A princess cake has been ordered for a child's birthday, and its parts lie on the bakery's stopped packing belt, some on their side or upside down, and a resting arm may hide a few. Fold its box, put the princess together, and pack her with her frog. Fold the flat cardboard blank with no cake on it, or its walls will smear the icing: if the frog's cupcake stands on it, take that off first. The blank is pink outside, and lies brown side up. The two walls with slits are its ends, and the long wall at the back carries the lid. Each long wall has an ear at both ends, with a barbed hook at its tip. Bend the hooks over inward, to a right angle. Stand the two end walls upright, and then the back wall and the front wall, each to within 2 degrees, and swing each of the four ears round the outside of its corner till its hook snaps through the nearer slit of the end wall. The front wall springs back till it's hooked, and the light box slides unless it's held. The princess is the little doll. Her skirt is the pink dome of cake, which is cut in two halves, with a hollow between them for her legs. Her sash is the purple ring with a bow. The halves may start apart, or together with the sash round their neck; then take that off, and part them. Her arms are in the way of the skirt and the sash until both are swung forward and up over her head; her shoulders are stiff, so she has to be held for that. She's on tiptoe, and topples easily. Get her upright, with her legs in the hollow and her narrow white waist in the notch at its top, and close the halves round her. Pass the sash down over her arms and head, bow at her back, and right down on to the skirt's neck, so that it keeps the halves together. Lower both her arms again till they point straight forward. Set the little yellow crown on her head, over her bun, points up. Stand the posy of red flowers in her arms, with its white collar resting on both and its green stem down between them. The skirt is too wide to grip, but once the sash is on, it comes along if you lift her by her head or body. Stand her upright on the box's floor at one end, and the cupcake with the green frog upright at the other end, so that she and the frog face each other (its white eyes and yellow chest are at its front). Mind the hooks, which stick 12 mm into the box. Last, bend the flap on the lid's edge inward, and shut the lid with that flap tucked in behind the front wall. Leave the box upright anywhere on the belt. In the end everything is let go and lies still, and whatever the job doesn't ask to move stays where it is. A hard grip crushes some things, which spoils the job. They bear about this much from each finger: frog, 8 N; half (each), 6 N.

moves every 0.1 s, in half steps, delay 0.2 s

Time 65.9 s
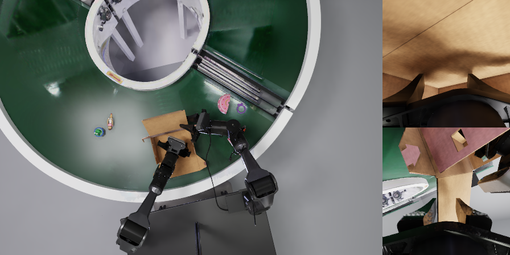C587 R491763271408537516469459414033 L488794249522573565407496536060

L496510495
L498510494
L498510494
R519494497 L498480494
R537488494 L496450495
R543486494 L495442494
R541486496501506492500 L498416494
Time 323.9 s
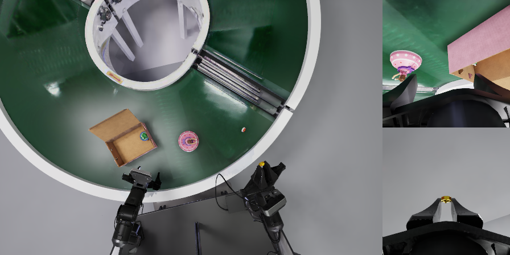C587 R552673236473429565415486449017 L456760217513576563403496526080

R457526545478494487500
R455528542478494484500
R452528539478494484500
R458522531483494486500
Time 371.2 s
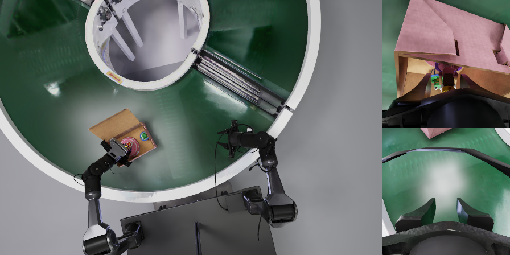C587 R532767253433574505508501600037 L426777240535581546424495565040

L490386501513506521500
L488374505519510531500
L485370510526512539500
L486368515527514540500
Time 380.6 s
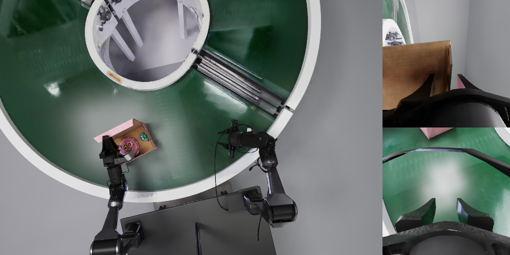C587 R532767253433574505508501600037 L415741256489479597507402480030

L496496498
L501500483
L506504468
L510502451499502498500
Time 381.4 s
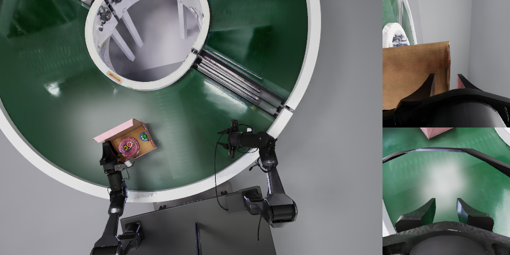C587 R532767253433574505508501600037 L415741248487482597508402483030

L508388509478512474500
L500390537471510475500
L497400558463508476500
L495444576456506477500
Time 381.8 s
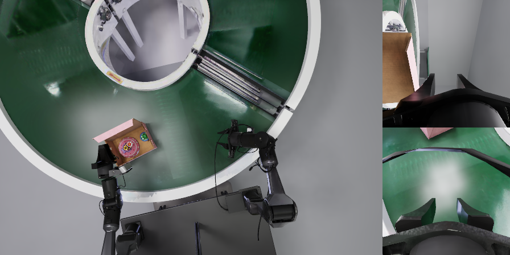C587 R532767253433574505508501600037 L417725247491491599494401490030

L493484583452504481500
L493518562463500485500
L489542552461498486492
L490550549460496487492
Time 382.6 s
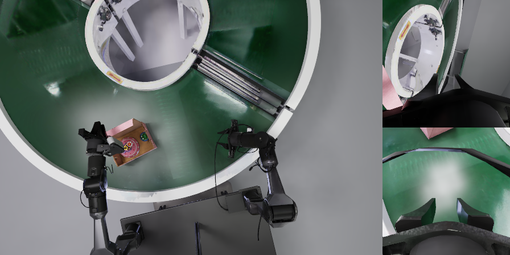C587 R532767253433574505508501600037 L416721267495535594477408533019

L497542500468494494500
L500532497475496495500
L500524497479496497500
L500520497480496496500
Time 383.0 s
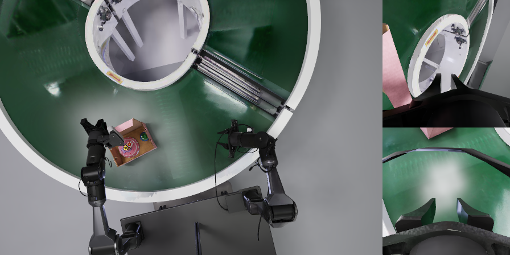C587 R532767253433574505508501600037 L415731269494555584471419551012

L502518496482496497500
L502514493485496498500
L502512493486496499488
L502512493486496499488
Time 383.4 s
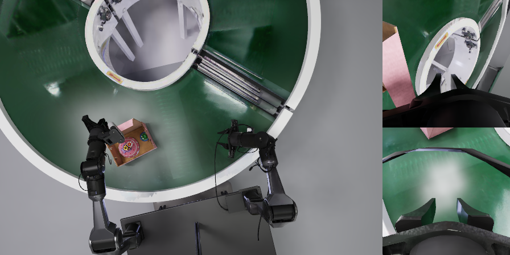C587 R532767253433574505508501600037 L415735270494562578468425558012

L499512493486496499500
L501508492489496499500
L499502490493498501500
L501496489
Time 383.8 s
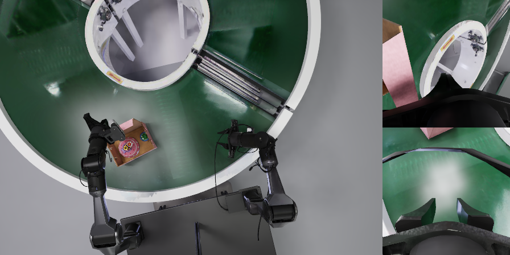C587 R532767253433574505508501600037 L415738270494567574466429562000

L501494489
L501494489
L501494489
L501494492
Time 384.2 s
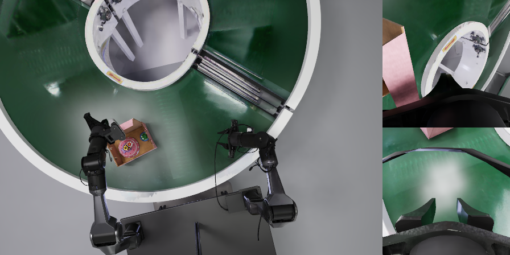C587 R532767253433574505508501600037 L415739270493568573466430563000

L500492494
L500490494
L500492497
L500494497
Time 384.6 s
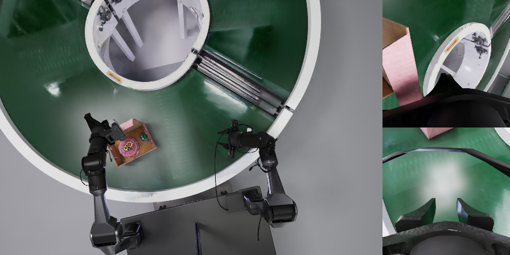C587 R532767253433574505508501600037 L415739269493569572466431564000

hold
hold
hold
hold
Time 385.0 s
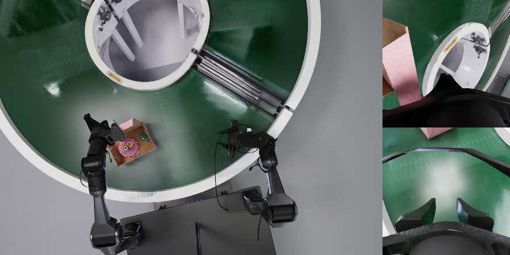C587 R532767253433574505508501600037 L415738269493569572466430563000

hold
L501516502
L500530503
L500542506
L500544506
L503526497502500499500
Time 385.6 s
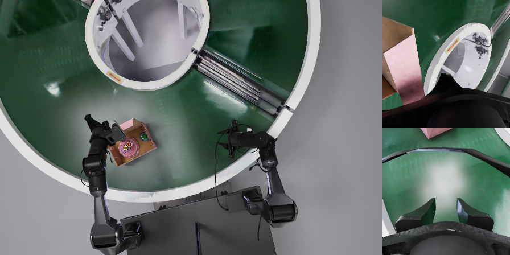C587 R532767253433574505508501600037 L415740269493570572466431564000

L508508488
L513502481499500498500
L516502476496500498500
L518506471495500497500
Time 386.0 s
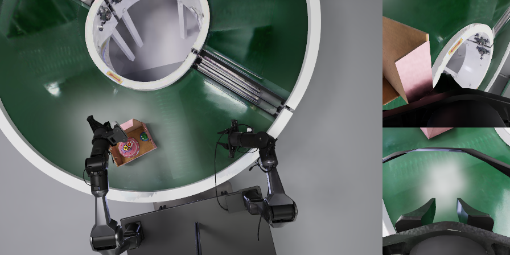C587 R532767253433574505508501600037 L416743268493569572466430563000

L519508464492500497500
L521514458492500497500
L525518452489500496500
L528526447489500496500
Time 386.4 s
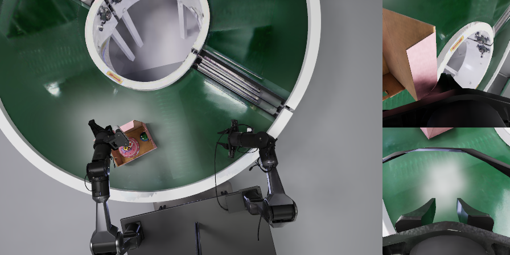C587 R532767253433574505508501600037 L418741263493569572466431563000

L528532444488500495500
L529540442485500495500
L528542444485500495500
L529548445485500495500
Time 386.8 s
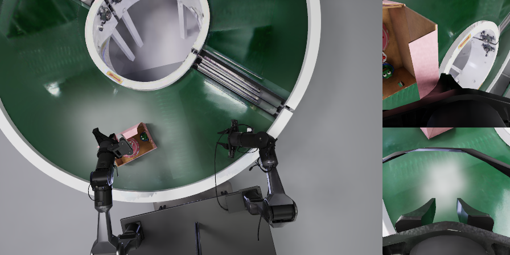C587 R532767253433574505508501600037 L423742255495571570465433565000

L529554445483500493500
L528562449482500495500
L526566451481500493500
L516556467483498496500
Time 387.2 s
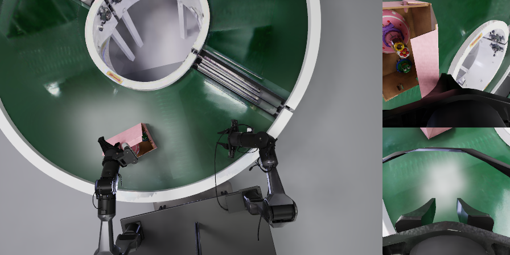C587 R532767253433574505508501600037 L427745246497574567463437568000

L515558471483498496500
L515560474483500496500
L515562471482500495500
L513556478483500496500
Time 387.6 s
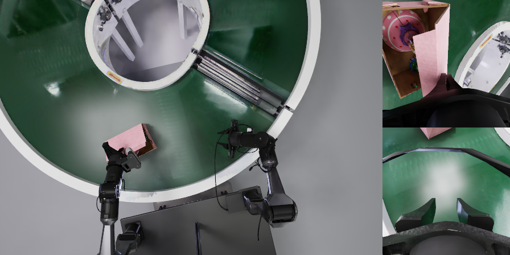C587 R532767253433574505508501600037 L430749241498576565462440570000

L510554481483500496500
L508554482483500496500
L510556481483500496500
L510558481483500496500
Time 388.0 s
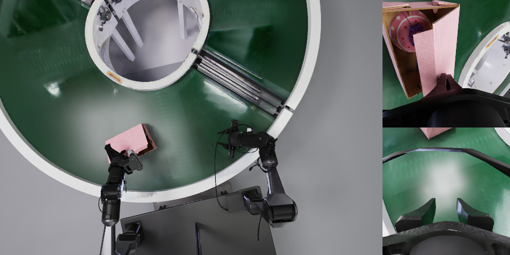C587 R532767253433574505508501600037 L431752238499577563461441571000

L510558481482500495500
L510556481482500495500
L510554481483500496500
L508550485483500496500
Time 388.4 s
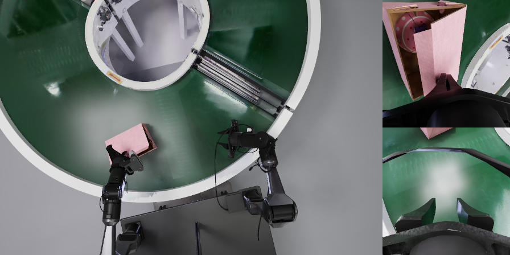C587 R532767253433574505508501600037 L431755237500578562461443572000

L507544486485500498500
L507542486485500498500
L507542486485500498500
L507542486485500498500
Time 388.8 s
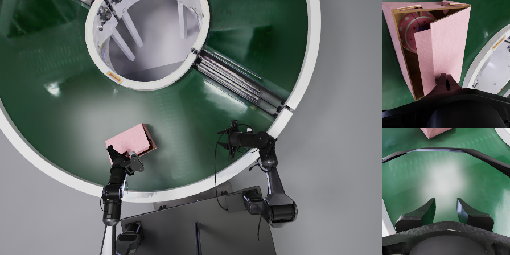C587 R532767253433574505508501600037 L432756237500579562461443572000

L507542486485500498500
L506538489485500498500
L503532492487500498500
L502522493492500499500
L500510497
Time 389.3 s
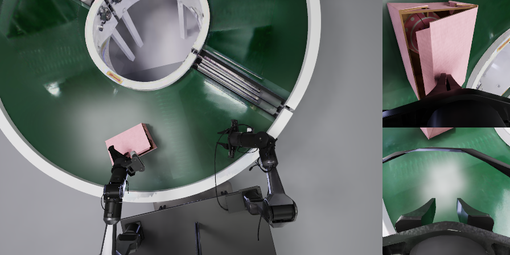C587 R532767253433574505508501600037 L432759235501581559460446574000

L500504500
hold
hold
hold
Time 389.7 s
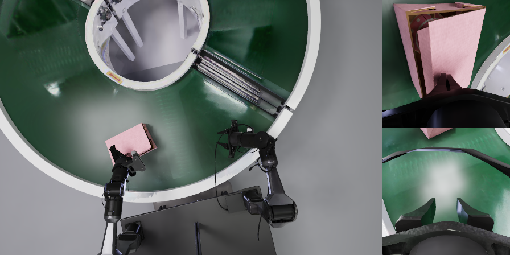C587 R532767253433574505508501600037 L433761235501582557460449576000

hold
L499504498
L500510494500500500500
L502516493
L502518490499500498500
L503518492
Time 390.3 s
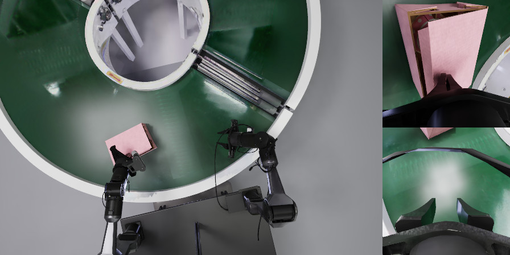C587 R532767253433574505508501600037 L433762234501583556460449576000

L502516493499498498500
L503516495
L502516496497498497500
L500518497
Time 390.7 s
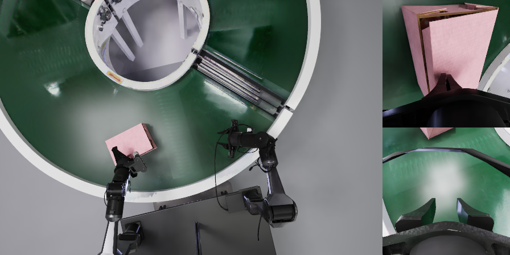C587 R532767253433574505508501600037 L434765233502584554460451577000

L499520498
L500516500
L500518500497500497500
L500518500
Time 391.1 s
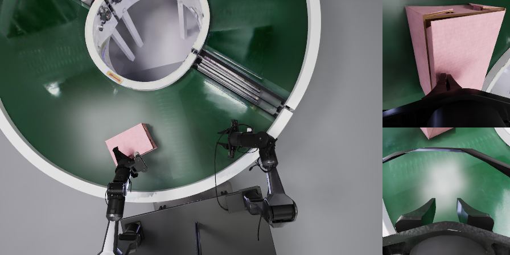C587 R532767253433574505508501600037 L434768232502584554460452578000

L500516500
L497512500
L496510501
L496508501
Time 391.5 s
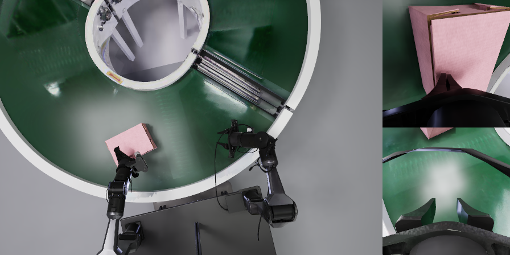C587 R532767253433574505508501600037 L434770232503585552460453579000

L496506501
L497504503
L497504503
L498504501
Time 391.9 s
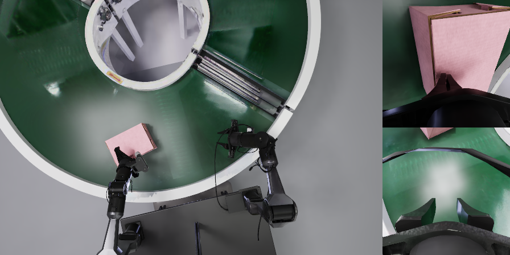C587 R532767253433574505508501600037 L434771232503585552460453579000

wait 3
L498476501
L498452501
L491436481
L483424465
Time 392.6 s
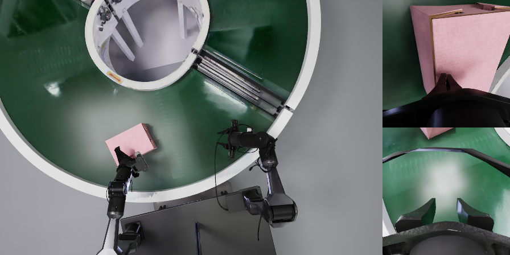C587 R532767253433574505508501600037 L435771231503586552459454579000

L474424446510498502514
L471432433511498504507
L472448434510500505500
L471456430508500503506
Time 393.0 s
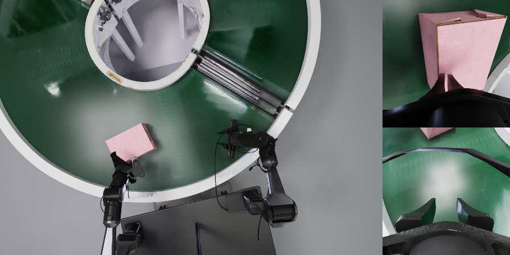C587 R532767253433574505508501600037 L432763225503586551459455579006

L469456428508500503509
L472458434508500503506
L472458434507500505512
L472460434507500505512
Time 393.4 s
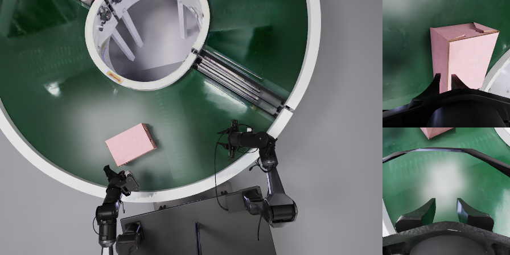C587 R532767253433574505508501600037 L428757213502584554459452577014

L473464436505500503506
L482474458
L487478466504502502511
L488480471504500502511
